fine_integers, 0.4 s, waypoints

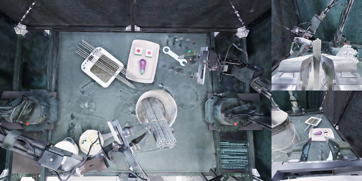R 201 -205 164, 14 93 -34, 99 -14 1, 52. L -53 -51 340, 45 -86 -24, -89 -42 -15, 12. Camera 3 -2 882, 12 -2 -99, 1 -100 2
20135,-20538,16419,-15836,-13759,-11158,5176,-5294,-5131,34011,17166,-12321,14742,1201

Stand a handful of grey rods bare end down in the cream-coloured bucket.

20165,-20560,16417,-15811,-13759,-11129,5220,-5617,-5052,32083,17169,-12628,14901,544
